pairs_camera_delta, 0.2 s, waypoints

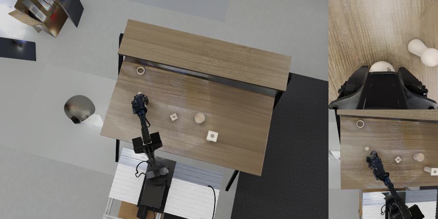R -105 -8 1377, 2 21 98, 42 -89 18, 48. Camera 1368, -1 -22 -98

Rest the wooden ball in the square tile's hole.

position x=+0 y=+3 z=+4 rotation rx=-0.4 ry=-0.1 rz=+0.0 grip=-16
